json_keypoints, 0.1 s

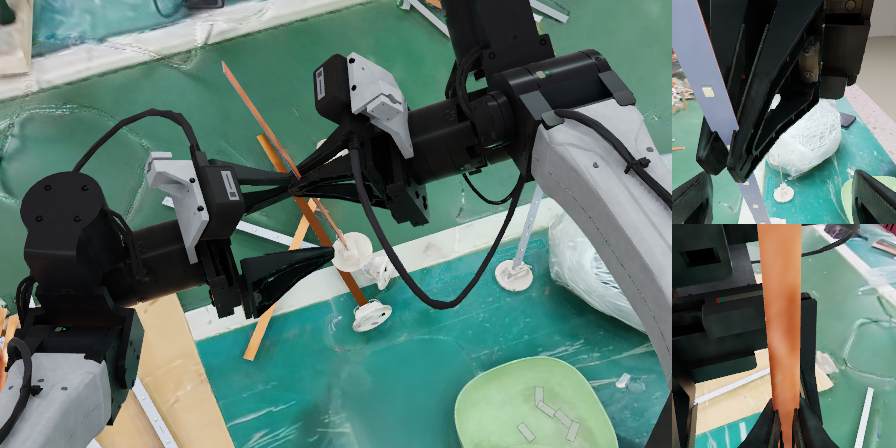R 390 -86 288, 25 89 -37, 97 -25 6, 9. L 373 -76 261, 0 -100 -2, -100 0 -5, 69. Camera 2 4 848, 51 -15 -84, -32 -95 -3
{"right": {"points": [359.6, -193.1, 332.0, 376.0, -82.3, 286.8, 403.8, -89.5, 288.4]}, "left": {"points": [372.9, 44.1, 263.6, 329.0, -76.0, 259.0, 417.7, -75.7, 263.3]}}

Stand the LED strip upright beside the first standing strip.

{"right": {"points": [354.8, -189.1, 338.2, 370.7, -75.9, 300.2, 390.2, -80.0, 301.4]}, "left": {"points": [379.2, 32.9, 248.3, 339.2, -88.7, 244.1, 428.7, -85.2, 244.5]}}
